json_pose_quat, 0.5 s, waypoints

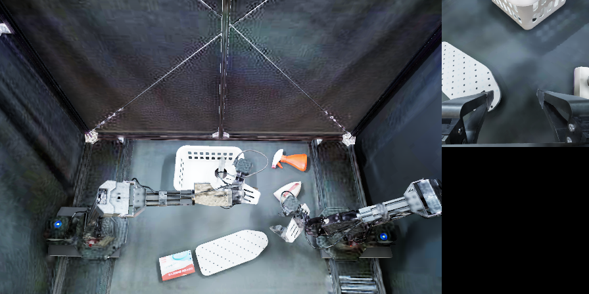R 29 -206 97, 25 61 -75, 78 -59 -21, 62. L 129 -79 175, 43 -33 -84, 38 91 -16, 62. Camera -240 27 1242, 45 -2 -89, 0 -100 2
{"right": {"position": [0.029, -0.206, 0.097], "rotation": [0.240, -0.854, -0.385, -0.257], "gripper": 0.062}, "left": {"position": [0.129, -0.079, 0.175], "rotation": [0.252, 0.170, 0.944, -0.128], "gripper": 0.062}}

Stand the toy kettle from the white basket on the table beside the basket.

{"right": {"position": [0.030, -0.206, 0.097]}, "left": {"position": [0.222, -0.002, 0.168], "rotation": [-0.007, 0.059, 0.998, 0.002]}}
